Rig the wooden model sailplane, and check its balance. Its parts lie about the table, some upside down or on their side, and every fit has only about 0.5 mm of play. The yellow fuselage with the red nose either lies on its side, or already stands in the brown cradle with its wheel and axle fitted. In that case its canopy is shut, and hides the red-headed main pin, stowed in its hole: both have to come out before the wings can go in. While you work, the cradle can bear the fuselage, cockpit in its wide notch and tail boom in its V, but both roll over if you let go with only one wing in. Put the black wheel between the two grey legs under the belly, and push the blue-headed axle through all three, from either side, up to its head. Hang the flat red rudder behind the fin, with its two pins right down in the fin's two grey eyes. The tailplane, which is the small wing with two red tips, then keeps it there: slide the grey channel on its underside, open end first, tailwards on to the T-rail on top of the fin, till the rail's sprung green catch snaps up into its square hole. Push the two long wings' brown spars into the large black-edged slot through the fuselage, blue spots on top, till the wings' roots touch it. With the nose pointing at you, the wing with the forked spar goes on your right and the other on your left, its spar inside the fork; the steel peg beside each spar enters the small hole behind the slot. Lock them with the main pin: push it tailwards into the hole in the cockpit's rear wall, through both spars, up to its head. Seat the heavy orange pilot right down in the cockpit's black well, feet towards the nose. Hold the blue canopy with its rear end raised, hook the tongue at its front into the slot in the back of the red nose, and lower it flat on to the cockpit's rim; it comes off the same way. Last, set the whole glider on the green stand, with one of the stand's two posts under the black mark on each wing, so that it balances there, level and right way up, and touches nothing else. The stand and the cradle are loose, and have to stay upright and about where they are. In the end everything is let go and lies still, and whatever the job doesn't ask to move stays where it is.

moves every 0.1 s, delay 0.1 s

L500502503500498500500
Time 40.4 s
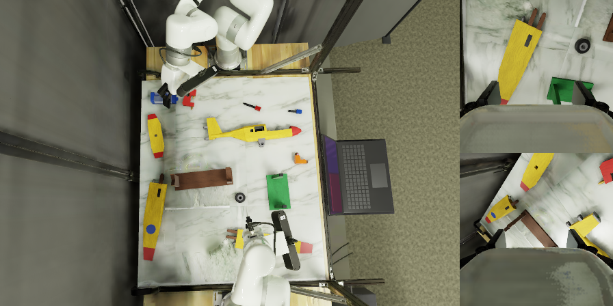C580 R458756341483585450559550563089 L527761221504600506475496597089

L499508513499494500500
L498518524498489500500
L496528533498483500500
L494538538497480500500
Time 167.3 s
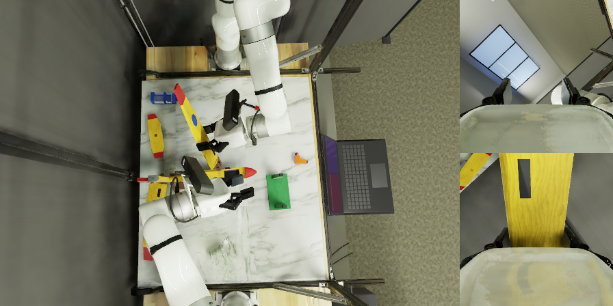C580 R478749308408537491485444419076 L521718265592523531463573557065

R486556536504515476490
R493556537502516474490
R499552535500518473490
R504547531497520473490
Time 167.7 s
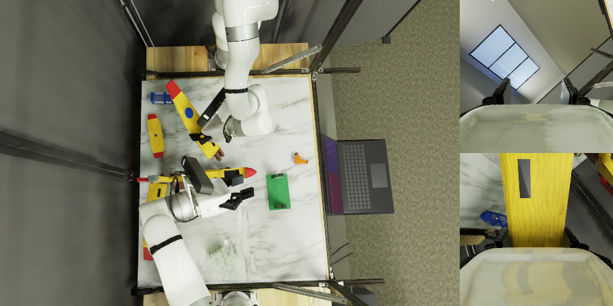C580 R476773323430571513446461426076 L521718265592523531463573557065

R508540524494520474490
R510533518492521476490
R510526512491522478490
R507520506490521480490
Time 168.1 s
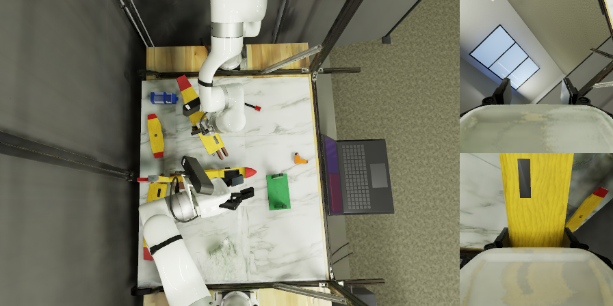C580 R481788331468593519415480452076 L521718265592523531463573557065

R503514501489521483490
R500509498489520486490
R498506496490517489490
R496504497492514492490
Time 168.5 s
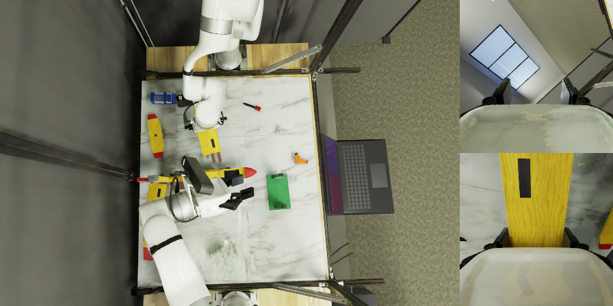C580 R482793329494599509402496481076 L521718265592523531463573557065

R496502498495511495490
R497501499497506497490
R498500499
hold
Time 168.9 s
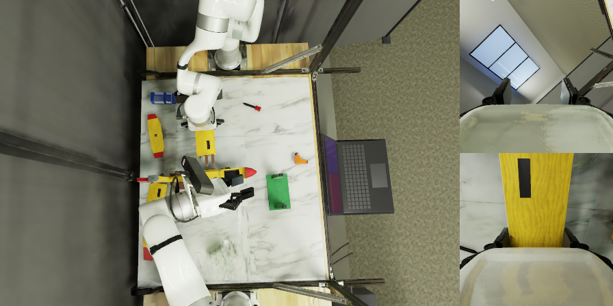C580 R481793328500600504400500491076 L521718265592523531463573557065

hold
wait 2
L501503500499501500500
L503509499497503502500
L506518497496504505500
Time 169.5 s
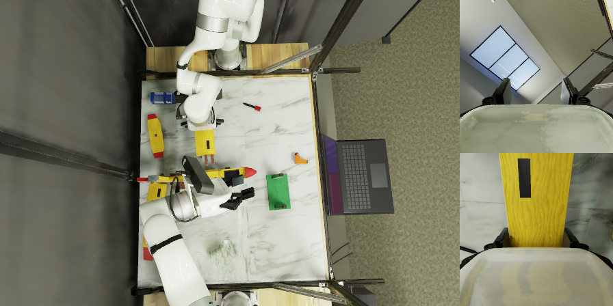C580 R481793328500600504400500491076 L522720265593525528463574556065

L509525496495506508500
L511533494493508510500
L511539493492510513500
L510543491491511515500
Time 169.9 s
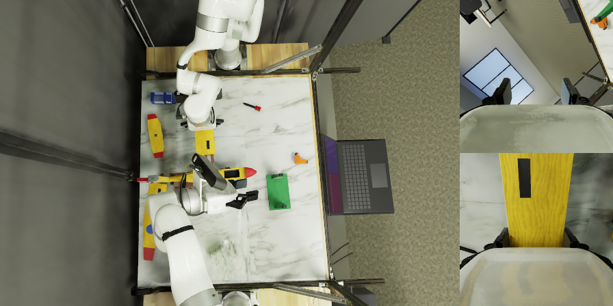C580 R481793328500600504400500491076 L526733262590542514457573553065

L509545491491513517500
L506548490492514519500
L502549490493515520500
L498548490493517522500
